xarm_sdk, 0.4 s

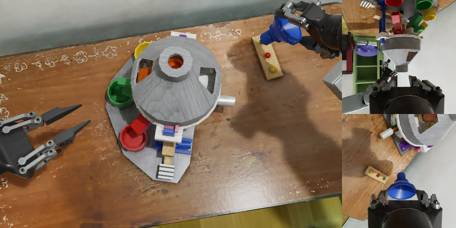R 616 -194 207, 47 28 -84, 50 70 51, 66. L 445 145 265, 50 -85 -14, 86 51 0, 27. Camera 308 -7 864, 23 2 -97, 0 -100 -2
right.set_servo_cartesian([615.6, -193.6, 206.9, 148.4, 10.6, 138.0])
right.set_gripper_position(550)
left.set_servo_cartesian([445.5, 144.5, 264.5, 178.7, 82.0, 119.3])
left.set_gripper_position(226)

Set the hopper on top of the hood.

right.set_servo_cartesian([599.9, -131.9, 269.1, 152.0, 21.5, 152.3])
right.set_gripper_position(212)
left.set_gripper_position(234)
